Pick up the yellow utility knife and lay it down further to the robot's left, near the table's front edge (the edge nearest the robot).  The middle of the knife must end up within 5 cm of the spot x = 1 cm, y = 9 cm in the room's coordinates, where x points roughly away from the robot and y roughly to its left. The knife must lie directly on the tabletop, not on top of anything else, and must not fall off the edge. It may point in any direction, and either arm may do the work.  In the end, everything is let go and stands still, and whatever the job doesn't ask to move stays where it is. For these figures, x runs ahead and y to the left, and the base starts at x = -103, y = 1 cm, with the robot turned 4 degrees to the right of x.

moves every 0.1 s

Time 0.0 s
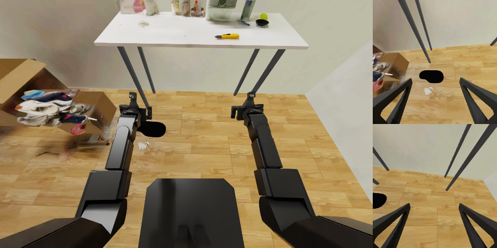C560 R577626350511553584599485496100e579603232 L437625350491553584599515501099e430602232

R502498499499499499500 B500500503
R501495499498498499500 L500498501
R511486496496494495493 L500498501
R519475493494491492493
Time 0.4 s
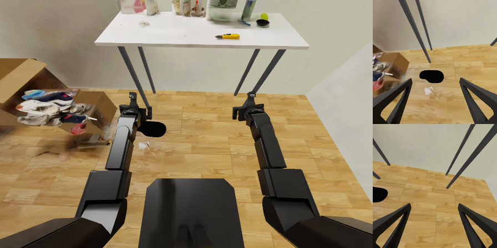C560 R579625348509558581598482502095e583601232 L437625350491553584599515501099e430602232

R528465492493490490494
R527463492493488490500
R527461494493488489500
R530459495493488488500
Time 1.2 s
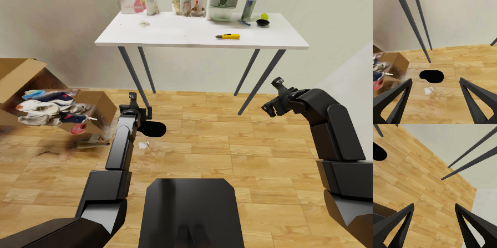C560 R600603338502579561582464544083e617581234 L437625350491553584599515501099e430602232

R530462494493489488500
R528465494492488488500
R527469492491488488494
R530470493490489488494
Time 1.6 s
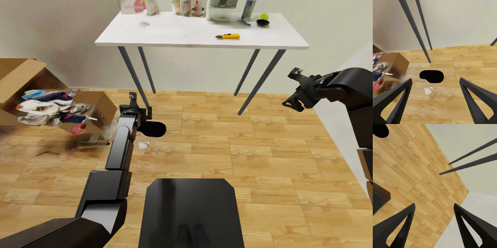C560 R611590334505586550567460563077e630565237 L437625350491553584599515501099e430602232

R531471492490489489494e533442508
R531470493490490489500e531437507
R536471488489489486500
R531472491490489488500
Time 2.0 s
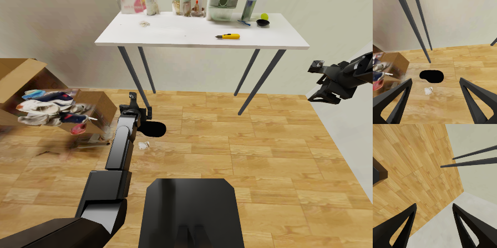C560 R622578329510592538548462579073e640544240 L437625350491553584599515501099e430602232

R528475491489490490494e511455508
R529474492490491490494e510454507
R529475493493494490495
R520483495494495494500
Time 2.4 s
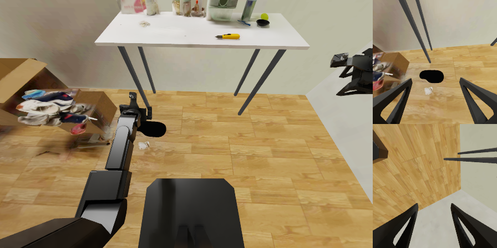C560 R632568326518594528532467589066e643530242 L437625350491553584599515501099e430602232

R508494497496496497495
R506496500e502481501
R504498499e502483499
R506495497499500496500
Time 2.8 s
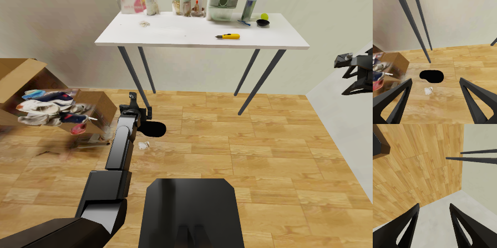C560 R634568325518595526530469590061e644525242 L437625350491553584599515501099e430602232

hold
R498500501
R497499501
R497499502
R497499501
R497499501
R497499501
R497499501
R497499501
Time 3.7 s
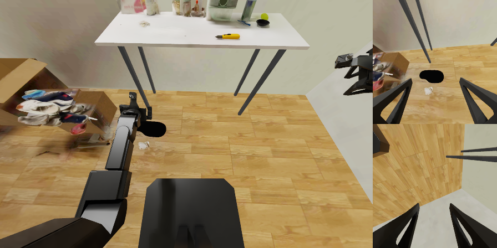C560 R635567325520595525530469590061e644524242 L437625350491553584599515501099e430602232

R497499502
R497499501
hold
hold
R498501501
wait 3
B505500502
B510501506
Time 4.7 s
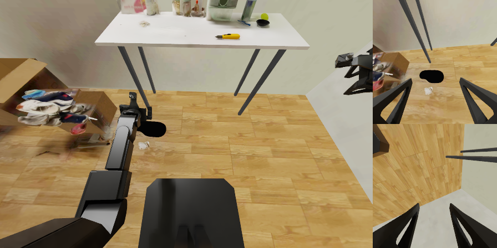C560 R634567325520595526530469590061e644524243 L437625350491553584599515501099e430602233

B515501508
B519501510
B520502510
B520502510
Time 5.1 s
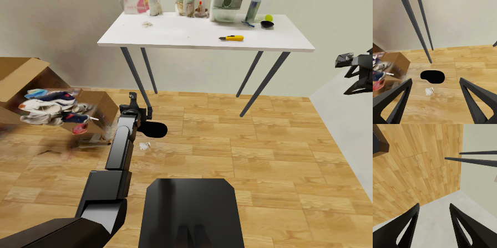C560 R634567325520595526530469590061e644524242 L437625350491553584599515501099e430602232

B520502510
B520502510
B520503511
B520503510
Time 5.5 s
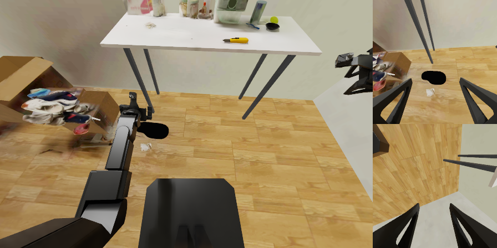C560 R634567325520595526530469590061e644524242 L437625350491553584599515501099e430602232

B520503510
B520503510
B521502511
B521502511
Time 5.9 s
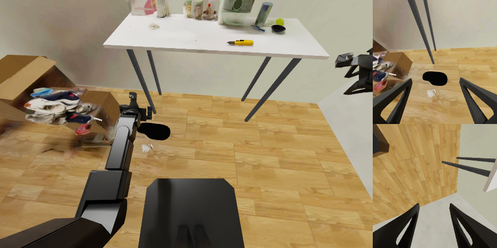C560 R634567325520595526530469590061e644524242 L437625350491553584599515501099e430602232

B521502511
B520503510
B520503510
B520503510
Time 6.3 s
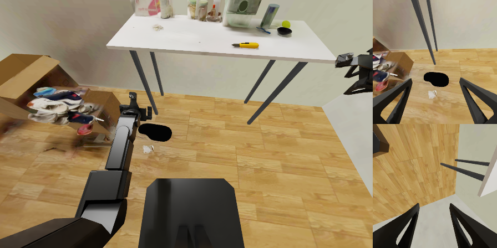C560 R634567325520595526530469590061e644524242 L437625350491553584599515501099e430602232

B520503510
B520502511
B520502511
B520502510
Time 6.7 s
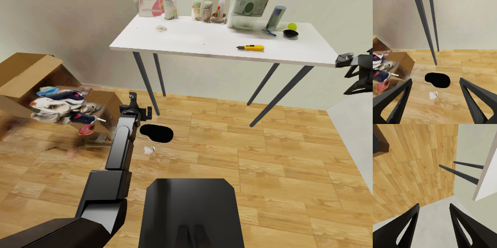C560 R634567325520595526530469590061e644524242 L437625350491553584599515501099e430602232

B520503510
B521503510
B521503510
B521503510
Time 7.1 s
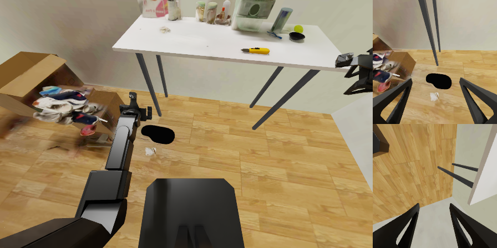C560 R634567325520595526530469590061e644524242 L437625350491553584599515501099e430602232

B521502511
B520502511
B520502511
B520502510
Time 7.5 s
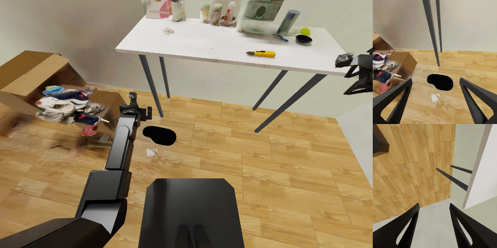C560 R634567325520595526530469590061e644524242 L437625350491553584599515501099e430602232

B520503510
B520503510
B520503510
B520503510
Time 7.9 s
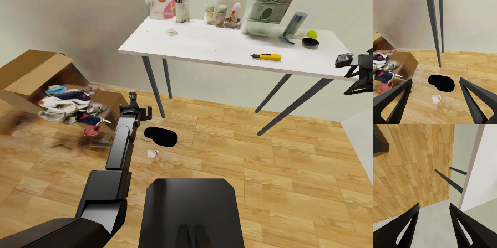C560 R634567325520595526530469590061e644524242 L437625350491553584599515501099e430602232

B520502511
B521502511
B521502510
B521502510
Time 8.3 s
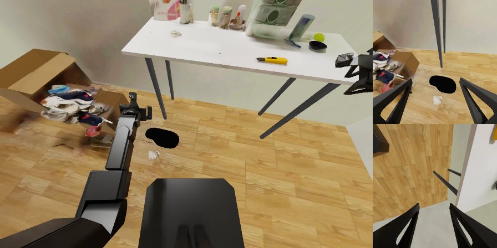C560 R634567325520595526530469590061e644524242 L437625350491553584599515501099e430602232

B521503510
B520503510
B520503511
B520502511
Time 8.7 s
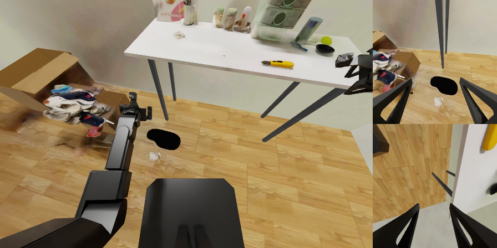C560 R634567325520595526530469590061e644524242 L437625350491553584599515501099e430602232

B520502511
B520502510
B521502510
B521503510
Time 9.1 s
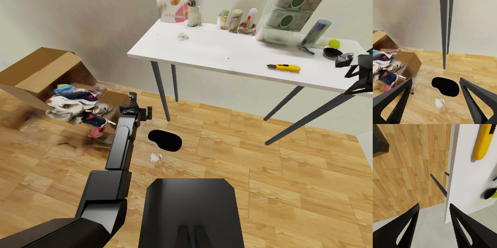C560 R634567325520595526530469590061e644524242 L437625350491553584599515501099e430602232

B521503510
B521503510
B520502510
B520502511
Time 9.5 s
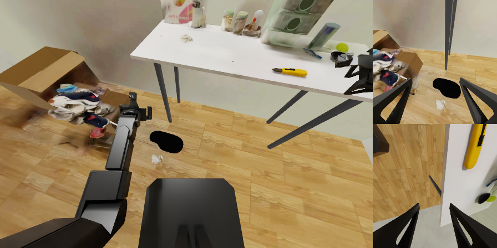C560 R634567325520595526530469590061e644524242 L437625350491553584599515501099e430602232

B520502511
B520502510
B520502510
B521502510
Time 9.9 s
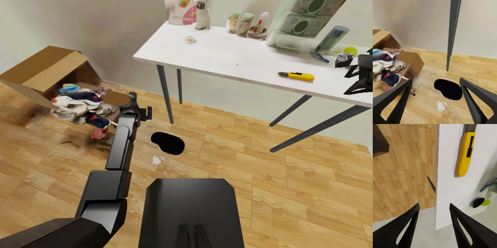C560 R634567325520595526530469590061e644524242 L437625350491553584599515501099e430602232

B521502511
B521503511
B521503510
B520503510
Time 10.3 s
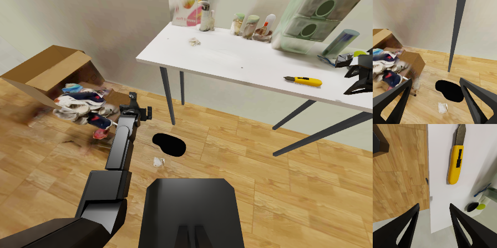C560 R634567325520595526530469590061e644524242 L437625350491553584599515501099e430602232

B520502510
B520502511
B520502511
B521502511
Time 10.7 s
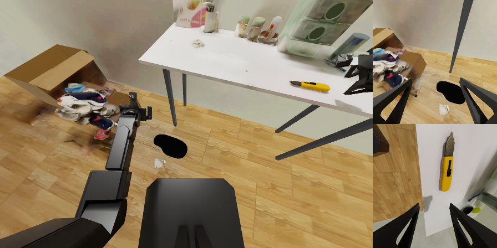C560 R634567325520595526530469590061e644524242 L437625350491553584599515501099e430602232

B521502510
B521502510
B521502510
B520502510
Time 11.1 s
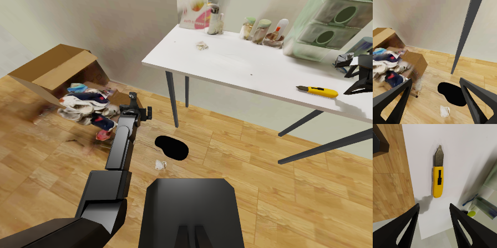C560 R634567325520595526530469590061e644524242 L437625350491553584599515501099e430602232

B520503510
B515502507
B511502504
B506501503
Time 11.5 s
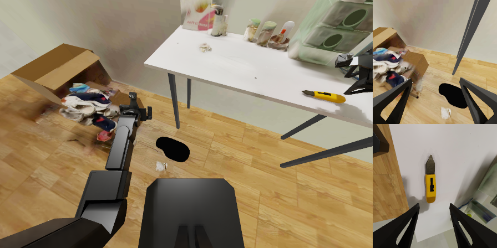C560 R634567325520595526530469590061e644524242 L437625350491553584599515501099e430602232

hold
hold
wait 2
R500503500498500502500
R501507501496500503500
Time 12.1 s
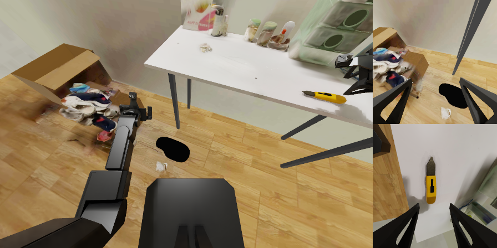C560 R634567324519595525529470591061e644524242 L437625350491553584599515501099e430602232

R502518503491501507500
R502525504488502510500e494494523
R505521505491503507500e495490519
R508514502492503504500
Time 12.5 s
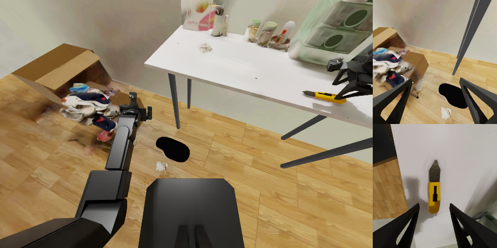C560 R634575325509599512532486594061e642523250 L437625350491553584599515501099e430602232

R505514500492502505500
R502517502492502505500
R501512502495502504500e496491513
R503508502497502502500e497488509
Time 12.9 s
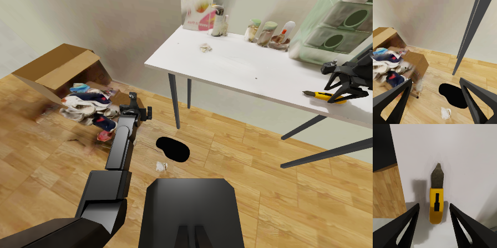C560 R633580326501600504533496594061e640522254 L437625350491553584599515501099e430602232

R507504500497501500500
R506507499497502501500
R503510499498502501500
R499507501
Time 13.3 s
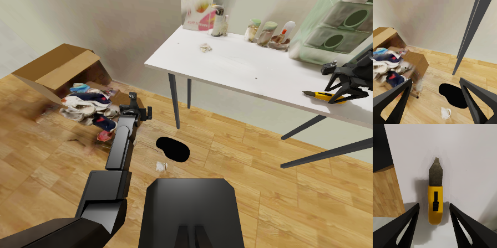C560 R634582326501600502534498594061e640520256 L437625350491553584599515501099e430602232

R500506500e498491505
R501506500e498490505
R505500499499500499460
R504501499499501500460
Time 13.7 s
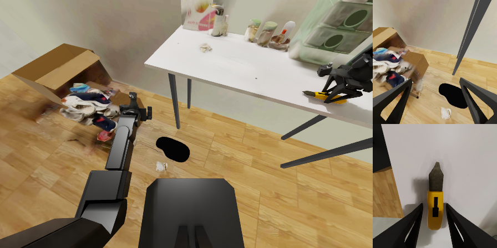C560 R633584326500600501533499594047e639518257 L437625350491553584599515501099e430602232

R504501498499501500468
R504500499500501500486
R504500499500501500486
R504500499500501500486
R504500499
R504500499
R504500499
R504500499
R504500499
R504500499
R503500499
R503500499
R502500500
hold
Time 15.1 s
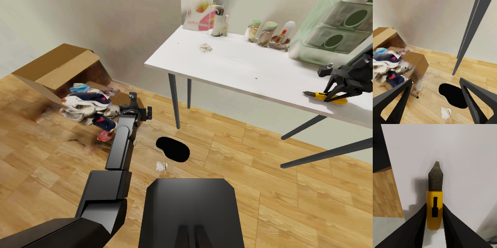C560 R634584326499600501533500594030e639518257 L437625350491553584599515501099e430602232

hold
hold
hold
R501493500
R500487500501501499490
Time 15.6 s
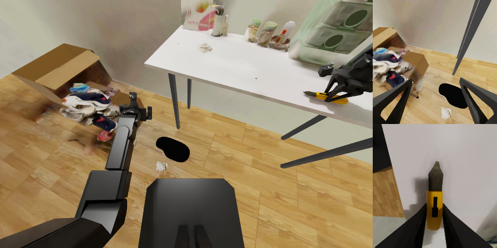C560 R634583326500600500534500594030e639517257 L437625350491553584599515501099e430602232

R489471507505497497490
R479459509508493494490
R468466514508491496490e499479501
R462482514505491499490e495483510
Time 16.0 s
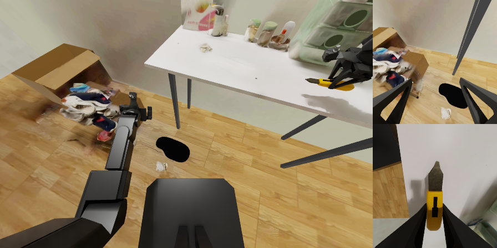C560 R627571331504599509529490595030e639512257 L437625350491553584599515501099e430602232

R466491513501492497490
R473497509500493499490
R467498513501492501490
R466498514501493500490
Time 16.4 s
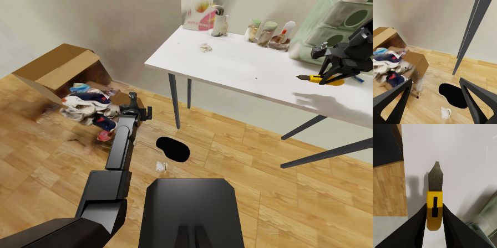C560 R620569334505599510523489597030e637510261 L437625350491553584599515501099e430602232

R459498518501492500490e485489525
R467498513500493501490e488487519
R473496511500494499490
R470500512500495500490
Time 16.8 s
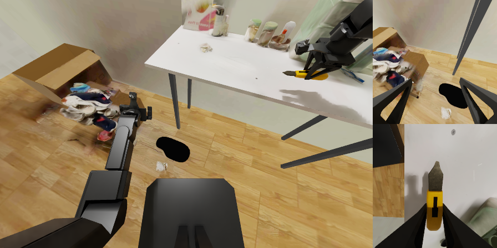C560 R609569339504599511517489598030e633507268 L437625350491553584599515501099e430602232

R461501516500492500490
R469500512500494501490
R472500511500495500490e485492518
R471499514500495500490e483491520
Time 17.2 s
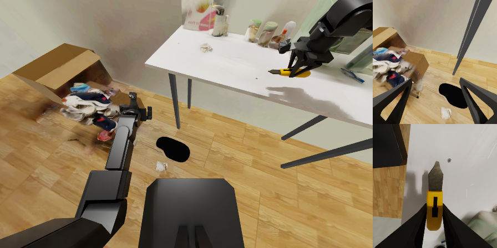C560 R596570345503599510509489599030e628506277 L437625350491553584599515501099e430602232

R465497518501493499490
R471498513501495500490
R474499512500496500490
R471499514500495501490
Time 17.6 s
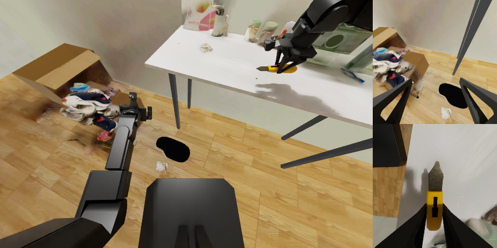C560 R587569349503599511503489599030e622505283 L437625350491553584599515501099e430602232

R463499518500494501490
R471499512500495500490
R474499512500496500490e480495516
R472500514500495500490e477495518
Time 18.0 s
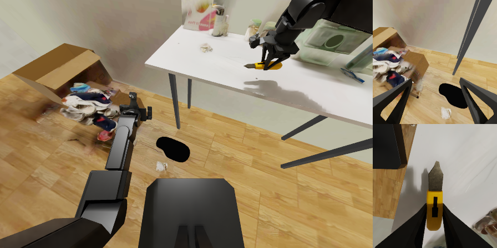C560 R576570354500599511498489599030e615505290 L437625350491553584599515501099e430602232

R465499518501494499490
R471498512501495500490
R475502511499495500490
R473506514498495500490
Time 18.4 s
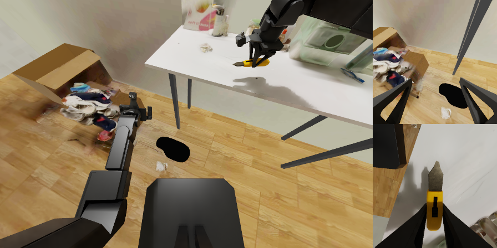C560 R566570360501599510489490599030e605504298 L437625350491553584599515501099e430602232

R466508518499496500490
R471506511499496501490
R481514506496497501490
R488522505495499500490
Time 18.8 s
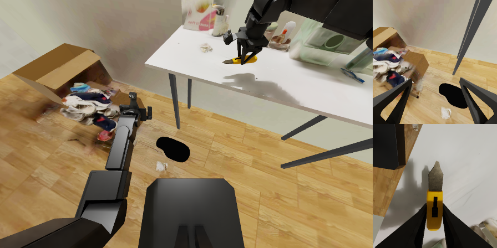C560 R557571365500600508484492598030e594505304 L437625350491553584599515501099e430602232

R487524506495500500490
R483520502495498501490
R487512503
R494511502
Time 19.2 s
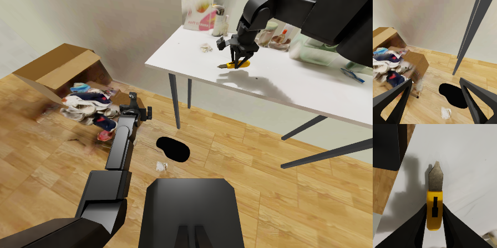C560 R553577367500600504483496598030e587509307 L437625350491553584599515501099e430602232

R497512499498500500490e491501503
R495514497497499501490e490501504
R497512499498498498490
R495510499
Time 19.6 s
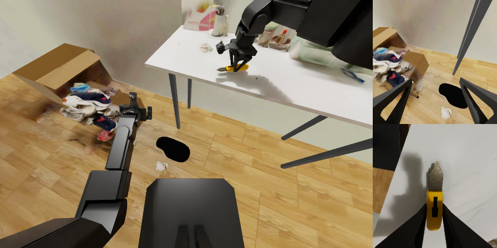C560 R554581367500600502483498598030e585509308 L437625350491553584599515501099e430602232

R496509499
R495509498
R494510497e493501502
R494508497e493499502
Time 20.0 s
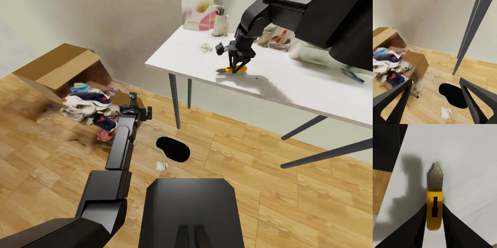C560 R553583367498600501483499599030e585510308 L437625350491553584599515501099e430602232

R498504498499499498490
R496501499
R495501499
R495501499
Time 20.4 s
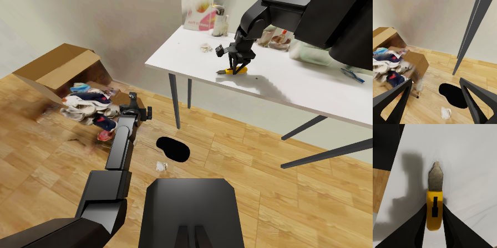C560 R554584367499600501483499599030e584510308 L437625350491553584599515501099e430602232

R495501499
R495501499
R495501499
R496501499
R497501499
R498501499
R497501499
R498501499
R498501499
R498501499
R498501499
R498501499
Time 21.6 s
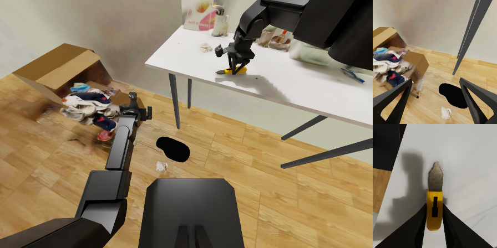C560 R553584367499600500483499599029e584510308 L437625350491553584599515501099e430602232

R498501500
hold
R498501499
hold
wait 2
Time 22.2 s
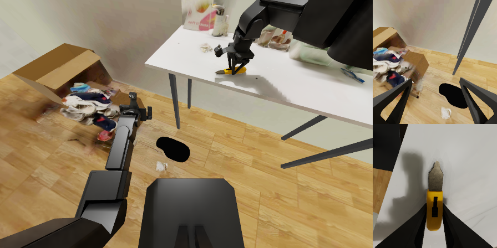C560 R552584367499600500483499599029e583510309 L437625350491553584599515501099e430602232

R500501500500500499523
R501501500500500499523
R500501500500499500518
hold
